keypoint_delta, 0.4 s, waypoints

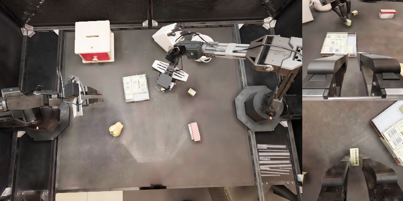R 59 876 259, -21 88 -41, -91 -2 42, 14. L -199 794 193, 89 43 14, 15 -1 -99, 13. Camera 917, 0 98 22, 100 0 0

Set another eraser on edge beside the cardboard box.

R495511501490499503515500491 L500500500501500495500500504
